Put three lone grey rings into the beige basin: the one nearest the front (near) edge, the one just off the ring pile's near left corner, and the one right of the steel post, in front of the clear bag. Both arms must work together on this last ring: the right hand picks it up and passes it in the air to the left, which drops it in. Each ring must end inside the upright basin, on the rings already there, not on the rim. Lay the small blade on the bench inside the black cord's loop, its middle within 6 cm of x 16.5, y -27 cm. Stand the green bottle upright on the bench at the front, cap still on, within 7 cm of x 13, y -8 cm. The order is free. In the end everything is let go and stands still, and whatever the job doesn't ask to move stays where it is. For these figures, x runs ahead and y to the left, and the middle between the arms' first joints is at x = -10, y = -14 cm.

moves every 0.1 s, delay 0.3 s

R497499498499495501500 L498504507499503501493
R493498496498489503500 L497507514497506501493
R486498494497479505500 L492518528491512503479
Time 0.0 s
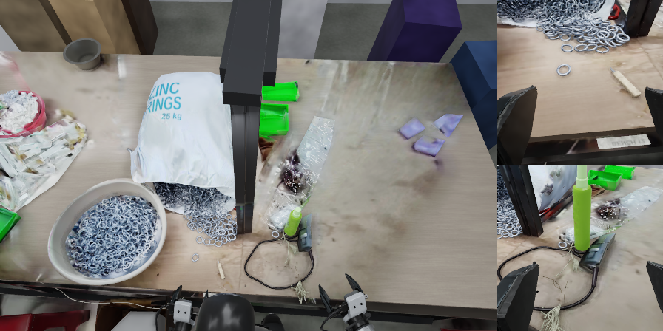C561 R560744291462525589592502539080e547752225 L457771288514531594599498486080e449738203

R479497494496471508500e526480497 L488527537486516505482
R476498496495467509495e531477501 L486529541482516507477
R475498497495465510495 L484533537477514508485
R475499501496466511495 L485523534478511507492
R476499502496466510500 L485512533480509507500
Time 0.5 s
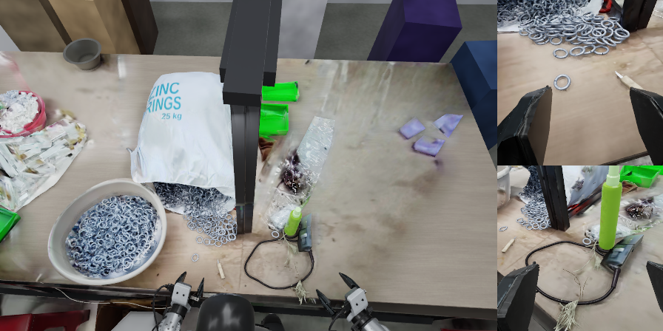C561 R555744289440528575579508561079e554748225 L455776300528538588595502469054e439748214

R465504511497478505493 L487507522484506505500
R455509518498490500494 L490504514488503503500
R442514529500498493490e504501515 L493503505494501501500
R437517535499500489492e506503527 L495500504
R434521537498501487489 L496498503
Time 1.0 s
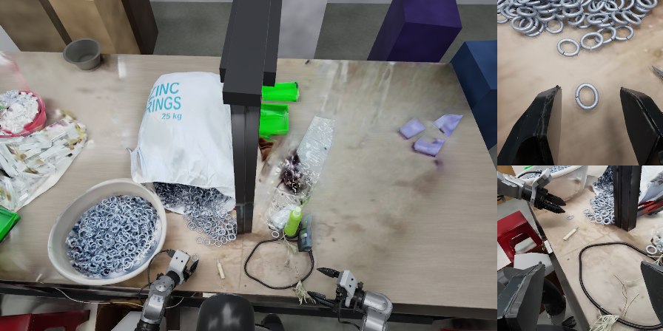C561 R543745291412526539545521587069e566737231 L451782315537562569588500452043e426754239

R433524536498502487492 L496497504
R432531527496502486489 L495496504
R431537519495502485492 L495495504
R431543508495502484495 L495495504
R433546500496502483500 L495495505
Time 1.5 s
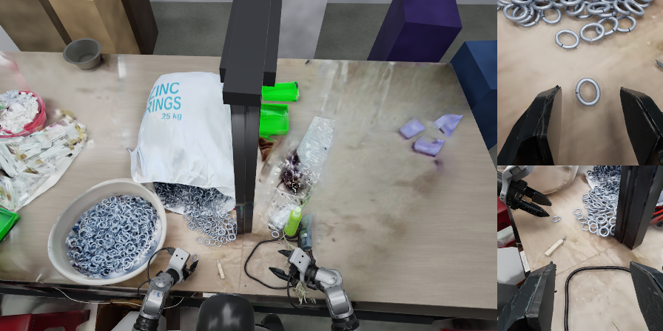C561 R515753308418540540549513586052e565741246 L451784315538565565587498451043e425753242

R440546491497502483500 L495495505
R446543487499502484500 L495495504
R460538486499502486500 L495495505
R469530487501501489500 L495495505
R481519492502500492500 L495495505
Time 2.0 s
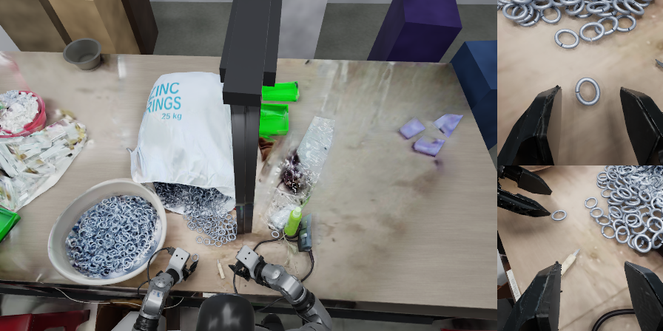C561 R485770309428557540553508584046e548752264 L451784314538565565587498451043e425753242

R486511494502500495500 L495495505
R492504498 L495495505
R495499500 L497495504
R497497501 L498497503
R497496501 L499498502
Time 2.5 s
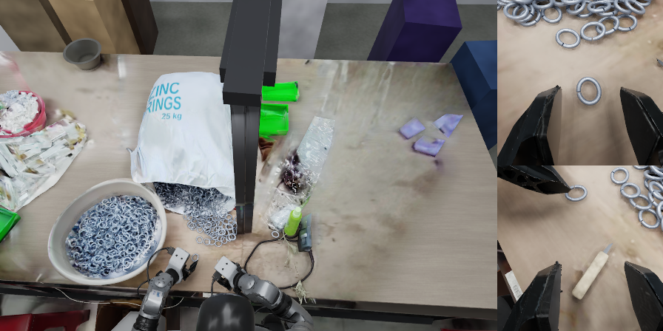C561 R474782304438567540556502583046e537757264 L450784315538565565587498451043e425753242

R497496501 L499498501
R496496501 L499499501
R497496501 L499499501
R496495501
R496495501
R496495502
R496495502
R496495502
R496495502
R496494502
R497495501
R497495501
R497495501
R497495501
R497495501
R497495501
R497495501
R498496501
R499498501
hold
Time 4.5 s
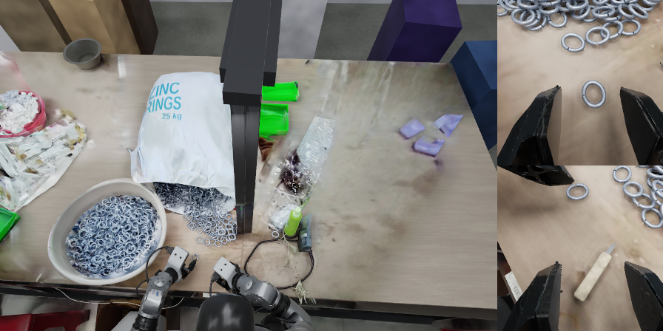C561 R474782304438567541556501583046e536757264 L450783316538565566588499452043e425753242

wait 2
R501506501 L502505501
R502512501 L504510502
R503521500 L508517502
R504527499 L509521502
R503524500 L507519502
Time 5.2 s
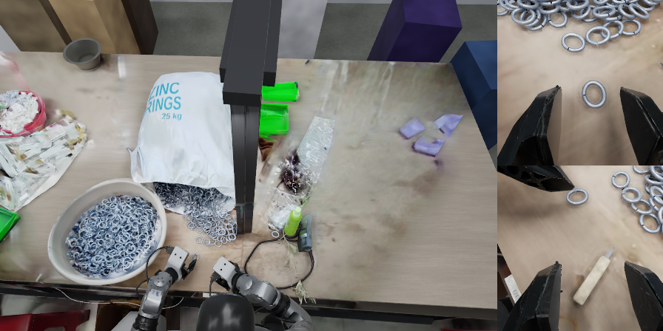C561 R474782305438566542556500583046e536757264 L450784316538565566588498452043e425753242

R501519500 L505515501
R500514500 L503512500
R501513499 L503510500
R502509499499500500484 L503506500500500500489
R502505499499500500484 L503504499499500500489
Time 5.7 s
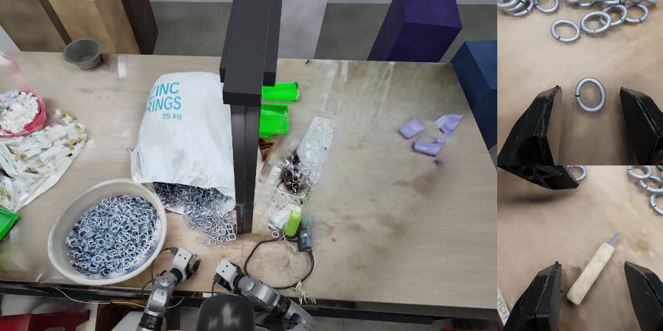C561 R474790305438566542556500583046e539757262 L452791317538565566588498452043e427755242

R502504499499500499491 L503504497498501500494
R502504498 L503504497
R502504499 L503504497
R502504499 L502504497
R502504498499500499488 L502504497498500500478
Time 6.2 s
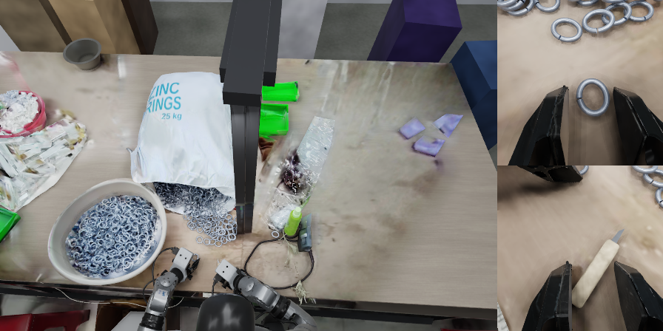C561 R474792305437566542555500583030e539757261 L452792317537564567588499452032e428755243

R502504499499500499488 L502504497498500500478
R503504499499500499475 L502504497498500500488
R503505499499501498480 L502504497498500500489
R503504499499501498489 L502499496498501500489
R503505499499501498489 L501494496
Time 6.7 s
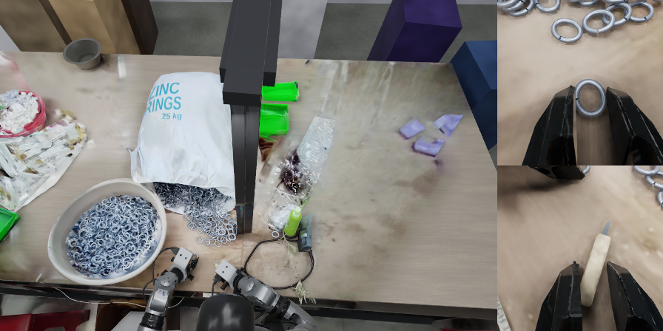C561 R474792305436565541555501584015e539757261 L452792318537564567588499452022e428755243

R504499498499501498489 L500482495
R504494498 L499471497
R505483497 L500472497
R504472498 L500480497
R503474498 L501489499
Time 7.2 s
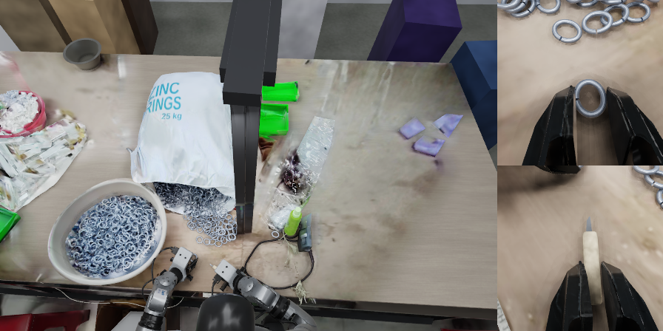C561 R474792305438566542555499583011e539757261 L451789317537566566587500452022e427755243

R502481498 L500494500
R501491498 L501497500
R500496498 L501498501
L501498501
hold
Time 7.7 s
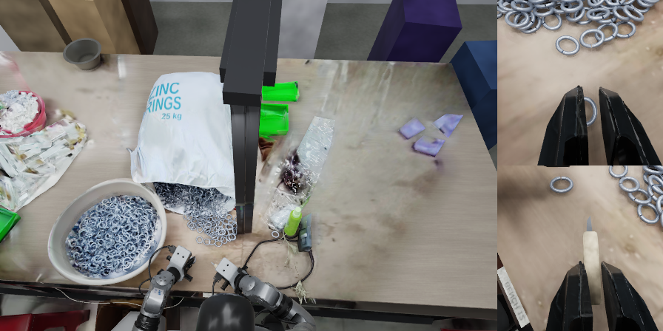C561 R476783304439567542556499583011e538757263 L451783316537566565587499451011e425753243

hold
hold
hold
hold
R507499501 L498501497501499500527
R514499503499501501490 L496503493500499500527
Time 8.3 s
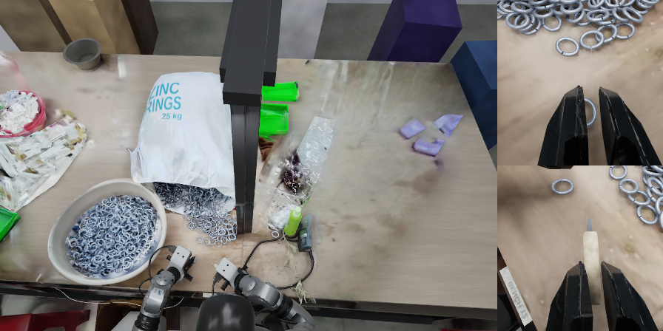C561 R476783304438567542556499583011e539757263 L451782316538566566587499451011e425753243

R532499506500504501490 L493504492500500500519
R544497509500506501490 L491504494500500500506
R559495513501508501490 L493503497
R565493516501509502490 L495502498
R565493517502509502490 L498501499
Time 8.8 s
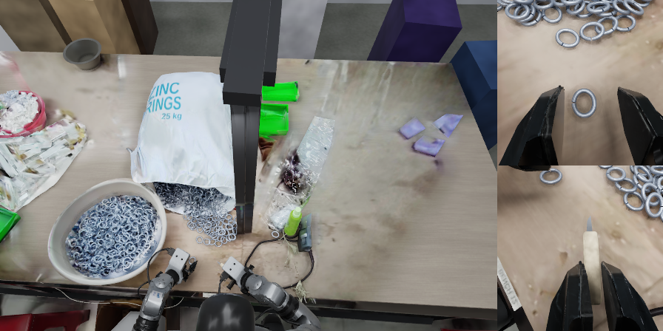C561 R483783305440568543558500581011e544755261 L450783314537566565588498452040e425753241

R561493518502509502490 L498501499
R553498516502508502490 L498501499
R547502515502507501490 L498501499
R531510511502506500490 L498501499
R521517508502505499490 L498501499
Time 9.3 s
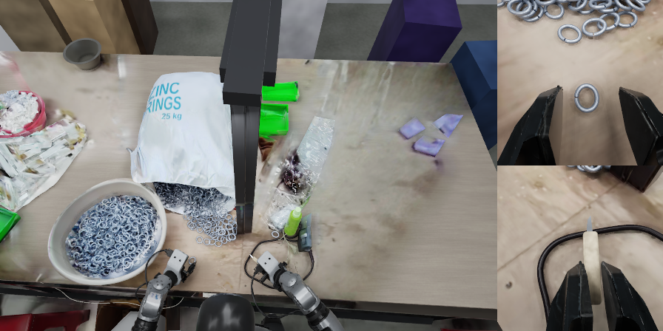C561 R510783310445568549568501574011e559748252 L449784313538565566588498452041e425752240

R512520505502504498490 L499501499
R508520502501503498490
R506516501
R506514501
R506509500
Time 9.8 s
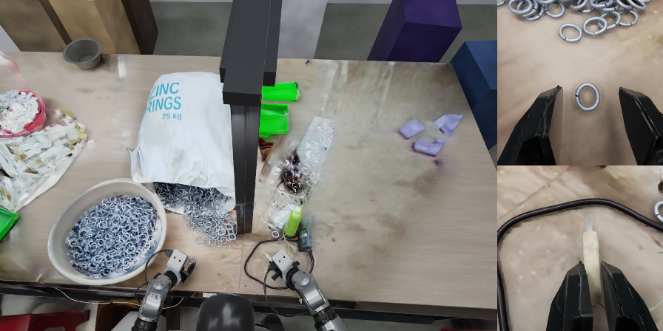C561 R519788313447566554573502569011e561747248 L449784313537566566588498452041e425752240

R506506500
R505503500500500498518
R505503500500500498518
R505502500500500498513
R505502501
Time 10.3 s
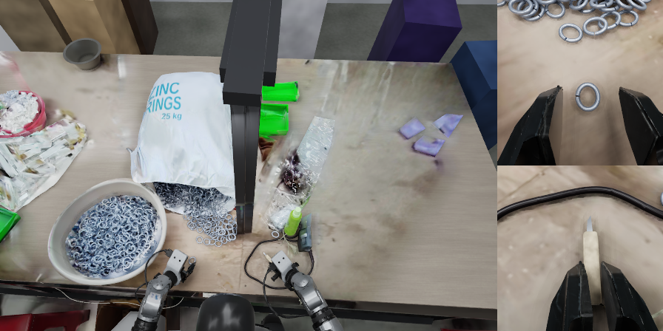C561 R519791313448566555573501568012e560748247 L449784313537566566588498452041e425752240

R505502501
R505502501
R506502501
R506502501
R505502501
R505494501500503501500
R505487501501506503500
R503467502502513511500
R501451504503518517500
R500440505504521520505e485512484
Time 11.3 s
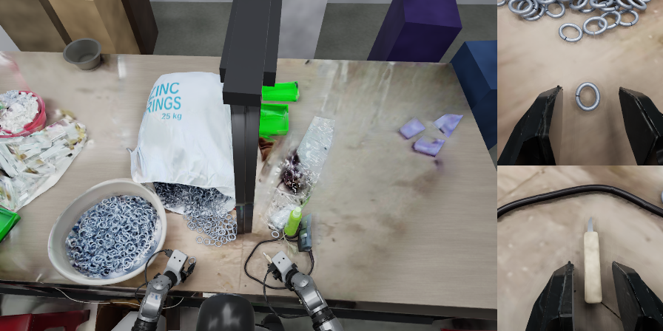C561 R520791313448565555574502567027e559749247 L449784313537566566588498452041e425752240

R500437506504522521505e478517490
R501447507503520518500
R502458508502516514500
R499484516496514504500
R497506523490514496500
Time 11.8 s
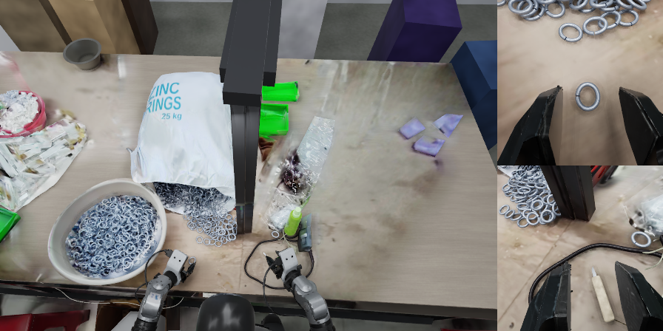C561 R518769316450548573587522545032e554753243 L449784313537566566588498452041e425752240

R497532526481517488505
R497551525475519485505
R503556524473519482500e473496539
R512554526473519480500e481489539
R520540523477517483500
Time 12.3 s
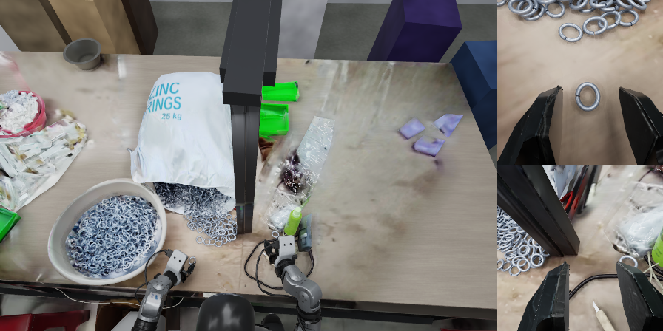C561 R516765326470553579595527518035e542758256 L449784313537566566588498452041e425752240

R524530518481514487500
R525518510487511490500
R520508507491508493500
R512503503495504496500
R504501502498501498500
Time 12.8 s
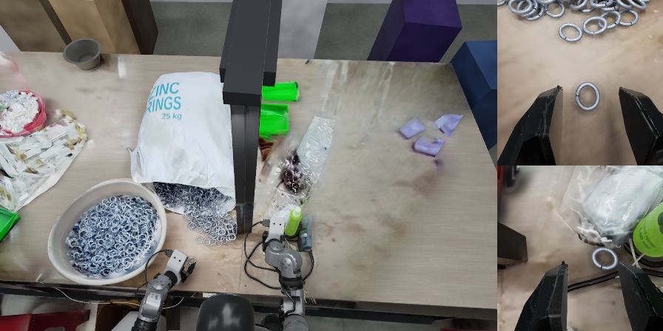C561 R521781337502579561599506489036e532754272 L449784313537566566588498452041e425752240

R502500501
R501499502
R501499502
R502499502
R501499501
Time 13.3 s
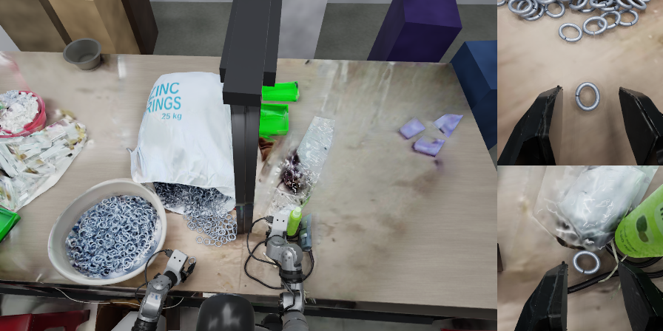C561 R525783338508583556599502483036e532752275 L449784313537566566588498452041e425752240

R501499501
R501499502
R501499502
R501499501
R502499501
R501499501
R501499502
R501499501
hold
R501499501
R501499502
R501499502
R501499501
R501499501
R501499502
R501499502
R501499501
R501499501
R500505502 L500505501
R498510502 L501510502
R498519502 L501515503
R498523502 L501518504
R499521503 L501516503
R500516503 L501513503
R502512502 L501509502
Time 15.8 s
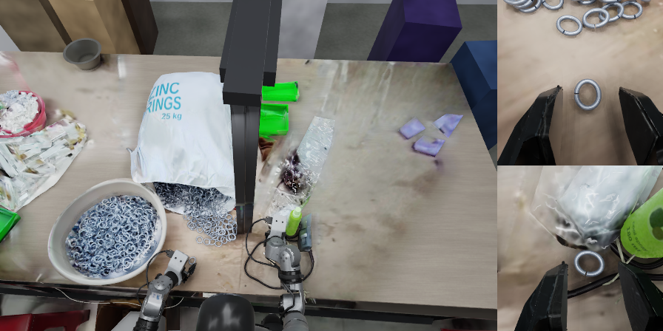C561 R524787338508583556599502483036e532753274 L449787313537566565588498452041e426753240

R502510501 L501507502
R502506501 L501504501
R502506498 L500504500
R502506497498499498500 L500504499
R502505496498499498500 L500504498
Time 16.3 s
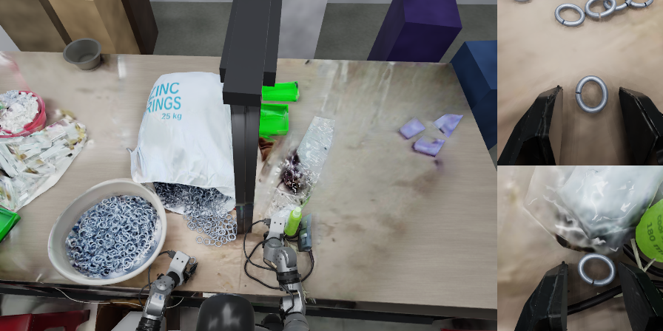C561 R523792339508581557598502483036e533753273 L449792314537565566588499452041e427754240

R502506496497499498500 L500504498
R502505496497499498500 L500504498
R502506496497499498500 L500504498
R502505496 L500504498
R502505496 L500504498
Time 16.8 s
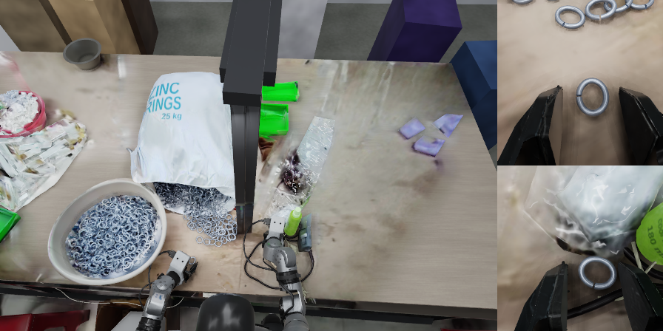C561 R523792340509581558598502483036e533753273 L449792315537564567588499452041e427754240

R503505494 L500504498499500500490
R503504492 L500504497499500500490
R503504492 L501504497498500500473
R503505493 L501504496498500500478
R502505495498499500478 L500504497498500500488
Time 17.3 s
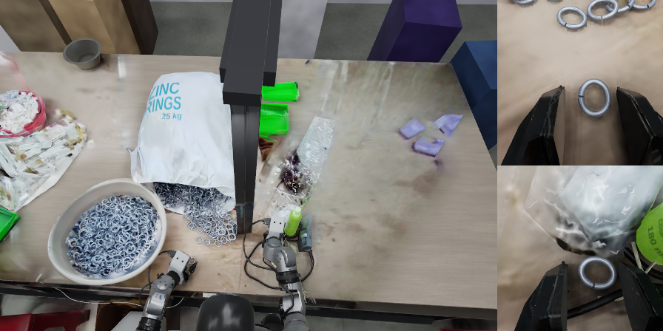C561 R523792339509581558599501483036e533753273 L449792315537564567588500452035e427754240

R501506495498499500478 L500504497498500500488
R501506496498499500487 L500504497498500500488
R500506496498499500489 L500504497
R500506496498499500489 L499499496
R500506496498499499489 L499493496
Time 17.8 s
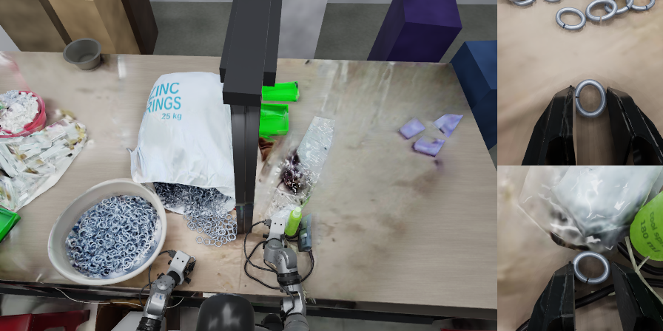C561 R524792339509581558599501483026e533754272 L450792315537564567588500452022e427754240

R500501495 L498482495
R500495495 L497471497
R499484495 L498470500
R499473498 L499476500
R498472501 L499485501
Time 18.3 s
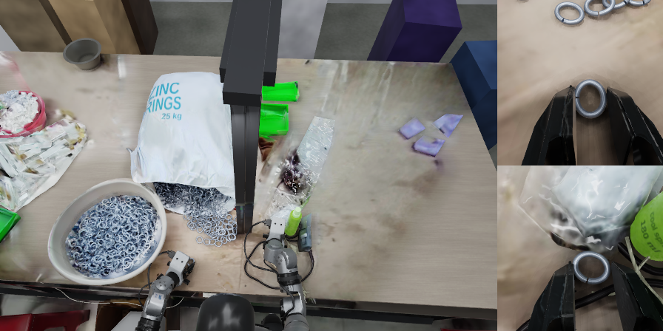C561 R524792338509581557599500483026e533754272 L449789313536567565588499452022e426754240

R498478502 L500490502
R499488501 L500494503
R499493501 L500495503
R499496502 L500495503
R498497502 L500495503
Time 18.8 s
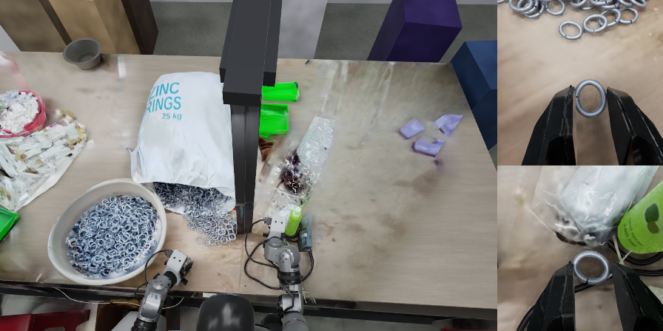C561 R524784337510583556599500483026e531753274 L449783312537567565588498452022e425752240

R498497502 L500495503
R498497502 L500495503
R498497502 L500496503
R498497502 L500497502
R498497502
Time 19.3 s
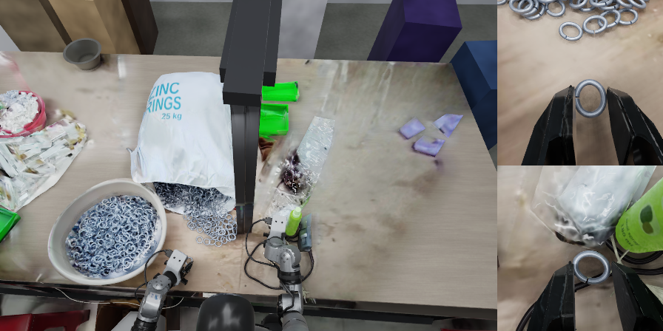C561 R524784337510583556599500483026e531753274 L449783313537566565588499452023e424752240

R499498502
R499498502
hold
hold
hold
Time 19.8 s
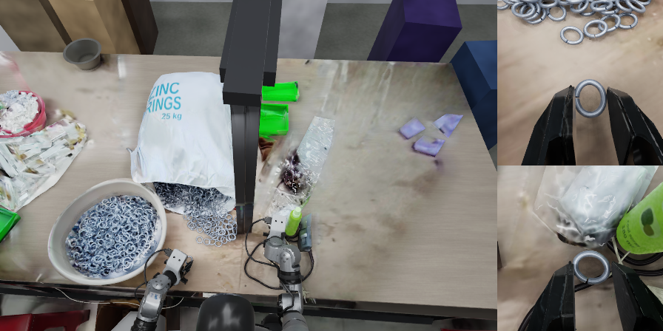C561 R524783337509582556599500484026e531753274 L449782313537566566588499452023e424752240

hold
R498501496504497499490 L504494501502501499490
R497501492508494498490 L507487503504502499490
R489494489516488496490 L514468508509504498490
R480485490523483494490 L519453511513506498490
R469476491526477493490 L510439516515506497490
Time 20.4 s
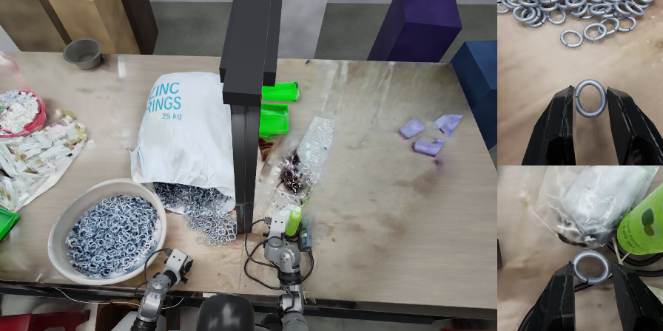C561 R523784336508581558599500486026e532753272 L449781313538564567587499451023e424752241

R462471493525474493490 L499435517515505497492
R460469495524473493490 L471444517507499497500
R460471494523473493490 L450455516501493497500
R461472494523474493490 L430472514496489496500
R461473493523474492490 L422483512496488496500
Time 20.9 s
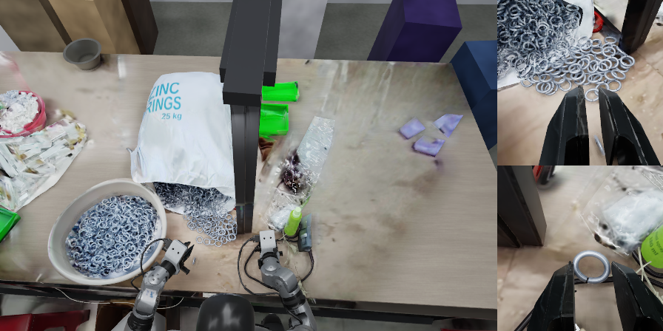C561 R513777332493560580598491515026e541757262 L452757321545548575583508445010e422750247

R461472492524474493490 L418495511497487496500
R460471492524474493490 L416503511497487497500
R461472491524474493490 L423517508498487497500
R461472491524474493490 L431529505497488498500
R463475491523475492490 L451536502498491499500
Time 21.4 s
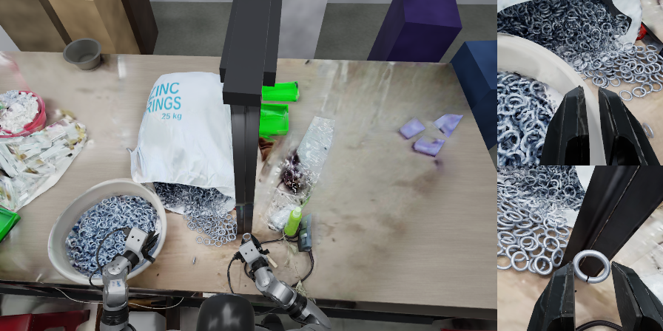C561 R496766328462534586582470548026e549753263 L424748326537549579590503456010e414739250

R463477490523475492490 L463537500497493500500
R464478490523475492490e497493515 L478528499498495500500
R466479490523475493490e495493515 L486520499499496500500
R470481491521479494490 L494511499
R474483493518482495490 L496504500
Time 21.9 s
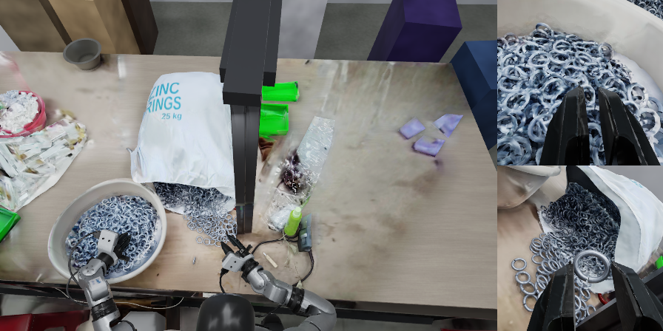C561 R478755323431513571554444563026e551747270 L401759327527551582595498469010e414738251

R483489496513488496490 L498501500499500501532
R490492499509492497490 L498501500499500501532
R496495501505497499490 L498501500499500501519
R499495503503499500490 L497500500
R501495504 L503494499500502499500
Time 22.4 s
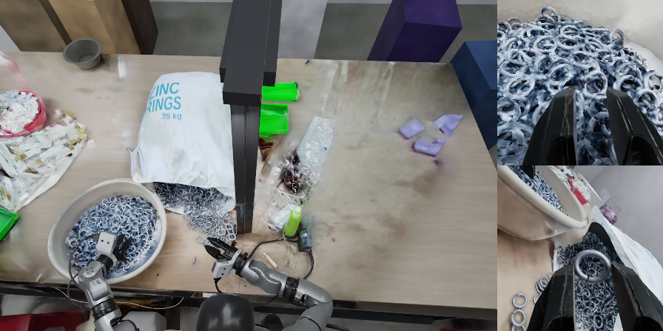C561 R465749318413505549530425559026e548744276 L399763327526551582596498471030e415739252

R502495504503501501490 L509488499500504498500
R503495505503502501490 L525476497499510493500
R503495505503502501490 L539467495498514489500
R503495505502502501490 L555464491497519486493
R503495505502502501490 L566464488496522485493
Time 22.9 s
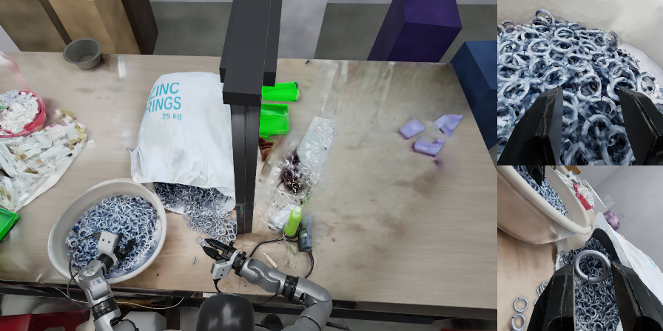C561 R464749318411505546527424559026e548744277 L401761327530551581594496467041e414739252

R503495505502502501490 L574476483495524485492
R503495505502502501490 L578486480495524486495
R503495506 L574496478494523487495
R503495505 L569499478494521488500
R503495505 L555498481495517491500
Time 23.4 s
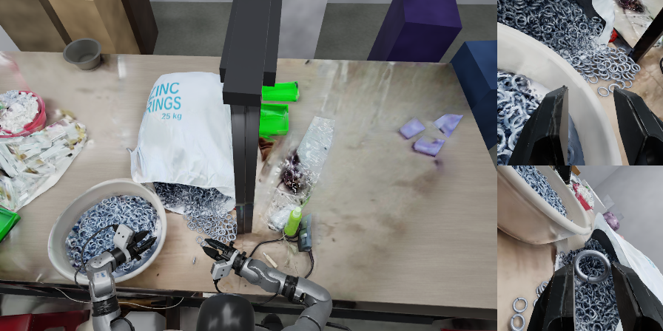C561 R464749317411504546527423558026e548744277 L427748323562545565578477441032e413736253

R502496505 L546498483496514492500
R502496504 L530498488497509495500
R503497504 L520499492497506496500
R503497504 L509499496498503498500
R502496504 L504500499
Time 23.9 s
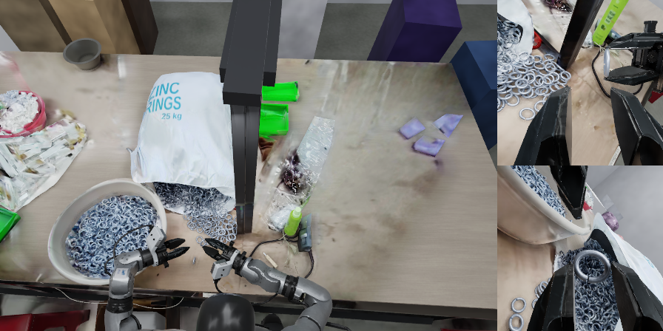C561 R464749318412504546527423558026e548744277 L453746316583537542554464424028e415740255

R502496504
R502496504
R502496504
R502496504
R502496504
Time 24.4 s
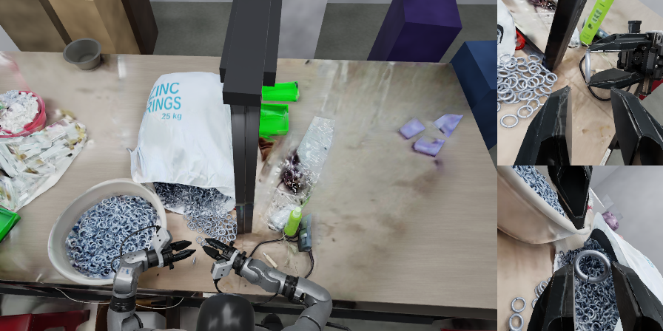C561 R464749318412504547527423558026e548744277 L457746314585536538550462423028e416740256

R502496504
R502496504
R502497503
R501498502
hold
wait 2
